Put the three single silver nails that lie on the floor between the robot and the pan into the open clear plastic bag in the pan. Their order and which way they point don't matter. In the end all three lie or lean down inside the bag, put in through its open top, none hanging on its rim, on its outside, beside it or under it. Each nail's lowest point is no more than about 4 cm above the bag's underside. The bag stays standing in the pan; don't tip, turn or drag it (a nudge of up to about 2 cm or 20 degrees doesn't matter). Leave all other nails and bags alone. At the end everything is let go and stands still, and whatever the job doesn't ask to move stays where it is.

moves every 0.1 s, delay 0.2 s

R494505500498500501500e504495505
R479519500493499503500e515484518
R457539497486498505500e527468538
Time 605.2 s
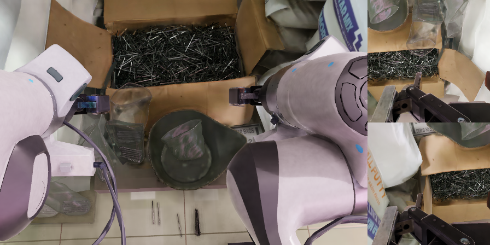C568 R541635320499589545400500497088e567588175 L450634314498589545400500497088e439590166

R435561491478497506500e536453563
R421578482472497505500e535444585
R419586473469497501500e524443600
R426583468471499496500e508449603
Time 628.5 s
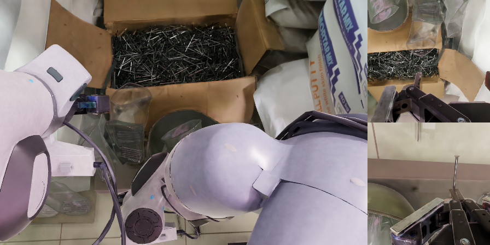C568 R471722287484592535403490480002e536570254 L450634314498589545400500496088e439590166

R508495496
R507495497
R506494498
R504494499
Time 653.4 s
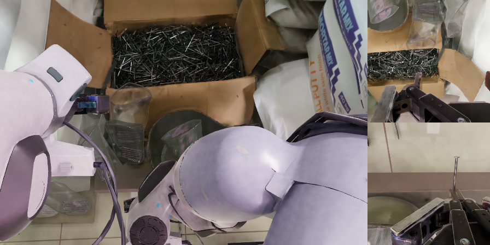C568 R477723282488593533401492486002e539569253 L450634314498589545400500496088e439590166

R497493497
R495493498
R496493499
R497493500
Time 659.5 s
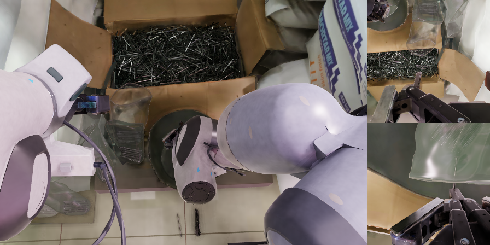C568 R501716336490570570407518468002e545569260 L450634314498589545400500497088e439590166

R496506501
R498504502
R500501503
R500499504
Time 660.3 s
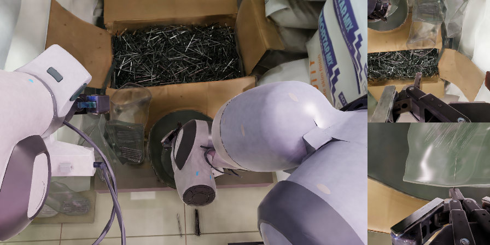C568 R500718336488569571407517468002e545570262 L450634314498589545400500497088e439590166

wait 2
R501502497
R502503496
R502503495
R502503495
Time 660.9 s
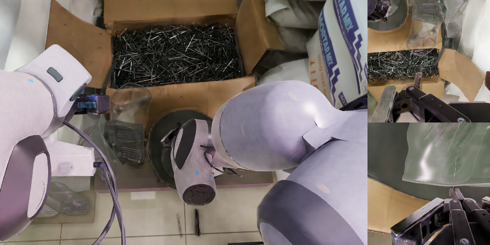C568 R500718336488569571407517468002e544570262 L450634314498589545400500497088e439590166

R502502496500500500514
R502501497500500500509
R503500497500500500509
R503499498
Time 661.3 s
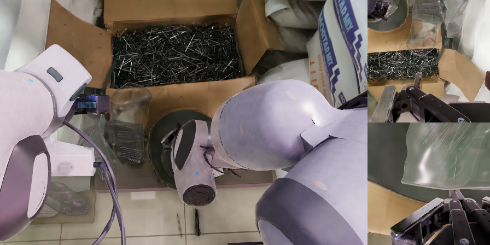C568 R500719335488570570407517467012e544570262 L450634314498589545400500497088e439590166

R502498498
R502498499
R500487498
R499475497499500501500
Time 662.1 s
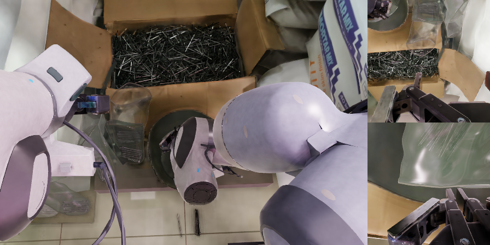C568 R496714329484577562407509465011e547568255 L450634314498589545400500497088e439590166

R500470450490501506500
R503480461493502504500
R501485461493503504500
R498487458492503505500
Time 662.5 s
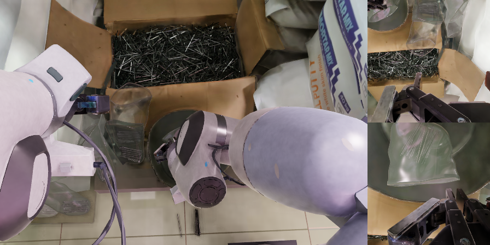C568 R495707317478582552407499463011e550565245 L450634314498589545400500497088e439590166

R496488452491503505500
R497487462494503504500
R497489461494503504517
R497491459494503503517
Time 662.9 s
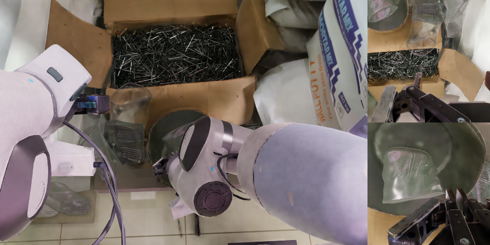C568 R493706304475587543406490466011e552564239 L450634314498589545400500497088e439590166

R496493455492503503516
R499494465495502502505
R504501468495504501500
R505509468493505500500
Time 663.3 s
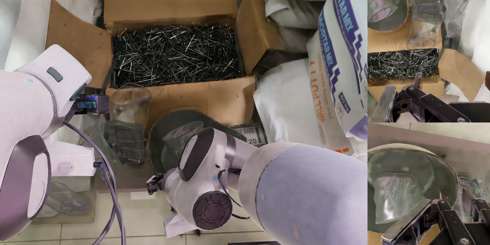C568 R490706291473590533406483469028e552563234 L450634314498589545400500497088e439590166

R503515464491506499500
R503513473493505499500e487502489
R505521478493505496500
R506530481491507495500e486503527
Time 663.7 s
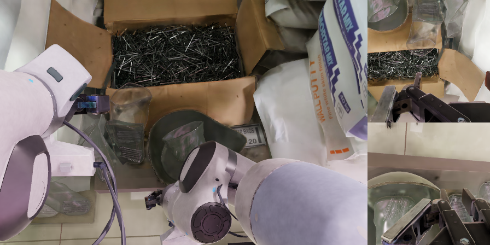C568 R490710280474593527405481475028e551564233 L450634314498589545400500497088e439590166

R507539479489508494500
R507535483490506494500
R508540484490506493500
R509544487490506493500
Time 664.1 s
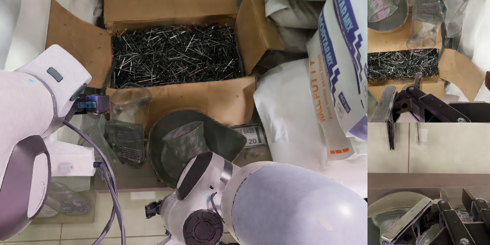C568 R491717275479595522403483482028e547565238 L450634314498589545400500497088e439590166

R510548488490507492500
R504539491491506494500
R502540493491506495500
R503542495492507495500
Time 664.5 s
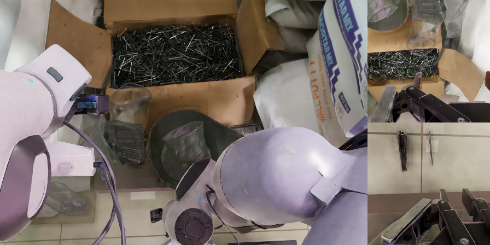C568 R496729271489598515401490489028e545568255 L450634314498589545400500497088e439590166

R506545496493507494500
R505539496493505495500
R503537496494504496500
R501533498496503497500
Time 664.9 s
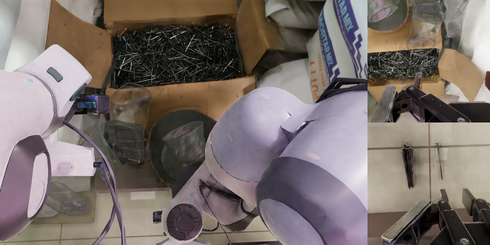C568 R499742269496600509400497496028e544577274 L450634314498589545400500497088e439590166

R500529499498502498500
R499524499498502499500
R498520498
R498516499499501499500
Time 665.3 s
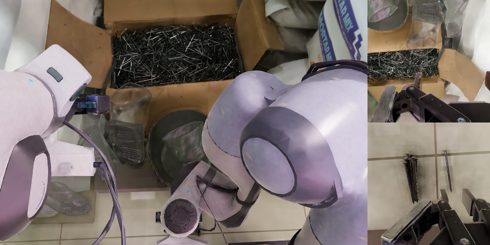C568 R500749269499600506400499498028e543584285 L450634314498589545400500497088e439590166

R498513500
R498511500
R498510501
R499510501
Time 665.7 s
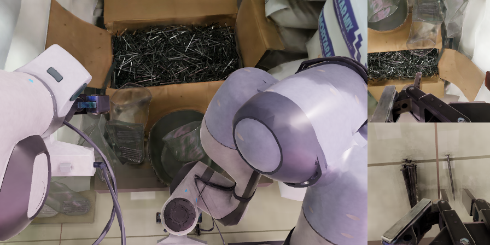C568 R500754269499600504400499499028e542589290 L450634314498589545400500497088e439590166

R499509500
R498507500e505510510
R498504500e505507507
R498502500
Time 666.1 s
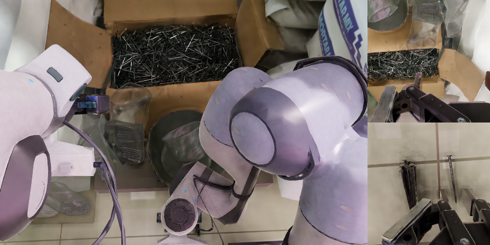C568 R500756269500600505400500499028e542592292 L450634314498589545400500497088e439590166

R497501500
R497501500
R497501500
R497501500
R497501500
R497501500
R497501500
R497501500
R497501500
R497501500
R497500500501501500472
R497500500501501500472
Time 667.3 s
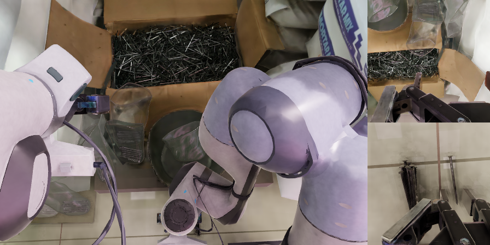C568 R500756269500600505400500499028e542592293 L450634314498589545400500496088e439590166

R497500500501501500472
R500500499500501499487
hold
Re511504506
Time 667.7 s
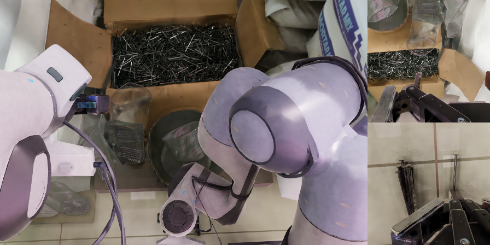C568 R499756269500600506400500499002e542592293 L450634314498589545400500496088e439590166

Re510503505
R502500498
R503500497
R503500497
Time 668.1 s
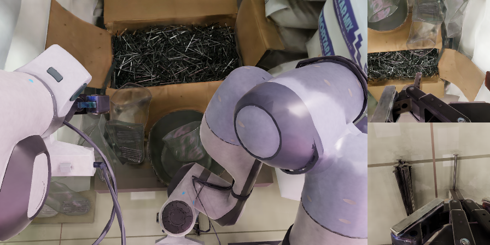C568 R499756269499600506400499501002e544593294 L450634314498589545400500496088e439590166

R503500498
R503500498
R503500498
R503500498
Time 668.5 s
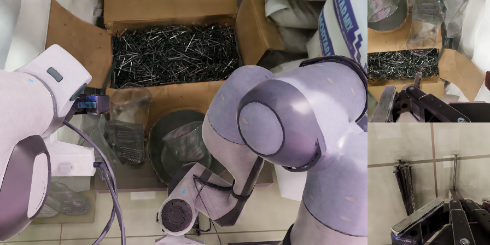C568 R499756269500600505400500500002e545594294 L450634314498589545400500496088e439590166

R503500498
R503500498
R503500498
R503500498
R503500498
R502496498
R502493498
R501488499
R498483503501499501498
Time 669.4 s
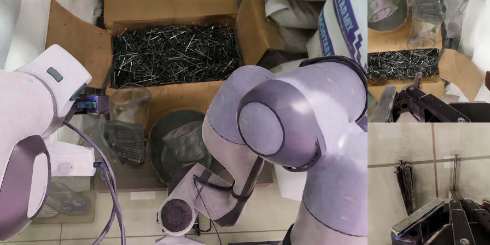C568 R500756268501600504400501500002e545593294 L450634314498589545400500496088e439590166

R494474507503498503498
R492466510505498504497
R487453514507497505498
R485442516510496506497
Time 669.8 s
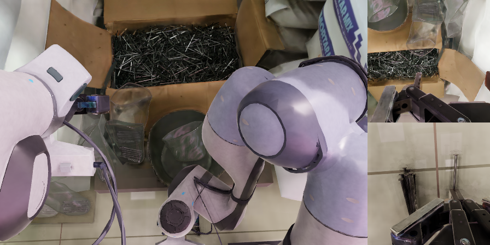C568 R499754266501600503400501499002e545591292 L450634314498589545400500496088e439590166

R479431521514493508498
R477424524517491509498
R477421530521490509497
R479420535523490509498
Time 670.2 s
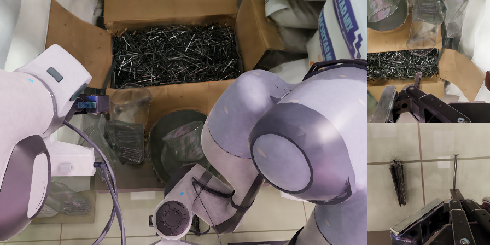C568 R490738268492599509400493493002e545577273 L450634314498589545400500496088e439590166

R488439530519493507497
R496458522514495504497
R500476514509497503497
R498486507504498502498
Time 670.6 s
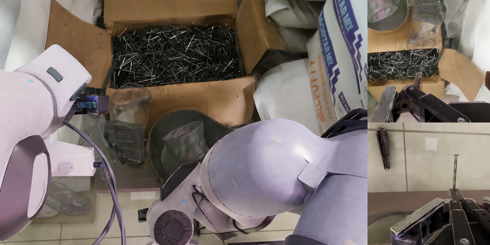C568 R487724274486596522402489486002e545567253 L450634314498589545400500496088e439590166

R494489504502499503497
R491490503501499503497
R492490505502499503497
R493491506502499502498
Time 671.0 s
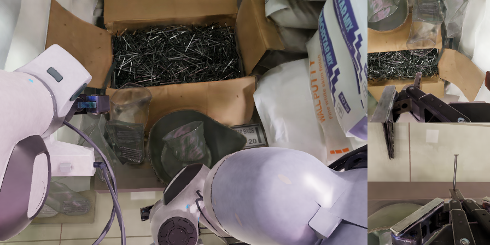C568 R488723275486596524402490484002e545565245 L450634314498589545400500496088e439590166

R495493506
R496495504
R498498502
hold
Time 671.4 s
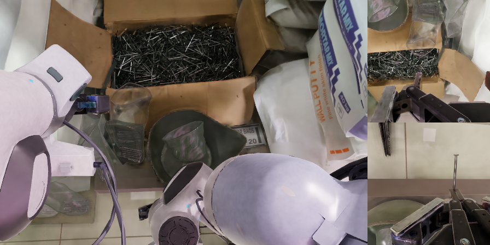C568 R486720276484595526402488483002e545565242 L450634314498589545400500496088e439590166

hold
R499502498
R499502498
R499502498
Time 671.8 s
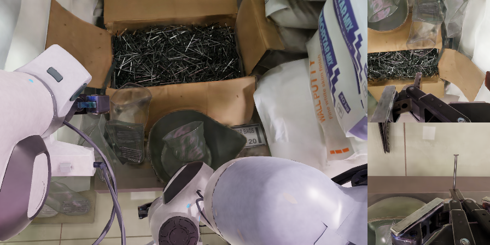C568 R486720276484595526402488483002e545565241 L450634314498589545400500496088e439590166

R500502498
R500502498
R500502498
R500502498
R500502498
R500502498
R500502499
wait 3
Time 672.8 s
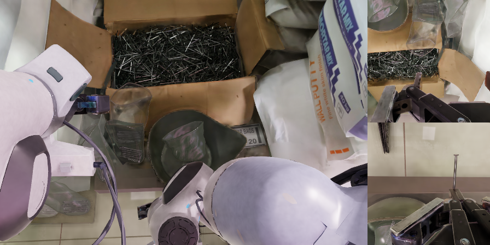C568 R486720276484595526402488483002e545565241 L450634314498589545400500496088e439590166

hold
hold
hold
R499499502
